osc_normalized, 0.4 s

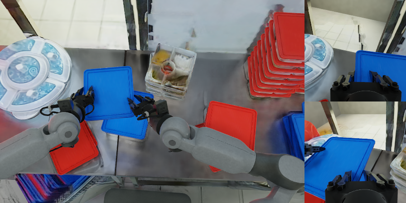R 557 79 293, 61 57 -56, 57 -80 -19, 31. L 586 265 296, 81 4 -58, 17 -97 16, 37. Camera 117 -35 1261, 41 3 -91, 7 -100 0

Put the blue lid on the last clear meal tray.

[0.055, -0.090, 0.030, -0.003, 0.009, -0.038, 0.32, 0.083, -0.096, 0.026, 0.003, 0.017, -0.039, 0.19]
